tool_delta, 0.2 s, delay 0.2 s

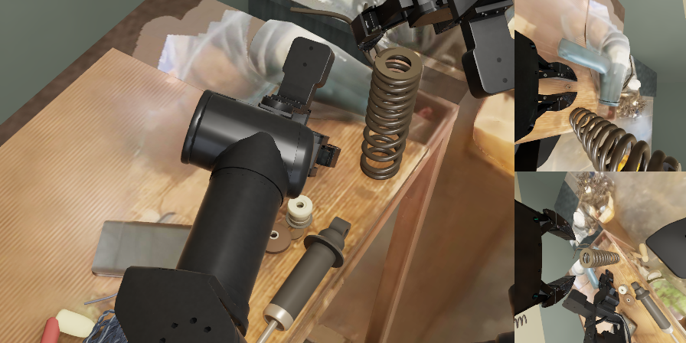R 169 647 736, -17 86 48, -94 0 -33, 87. L 81 860 738, 30 74 60, 89 -1 -45, 26. Camera 885, 0 78 63, 100 0 0

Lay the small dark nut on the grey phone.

R500500500500500500501 L494500506500500500480
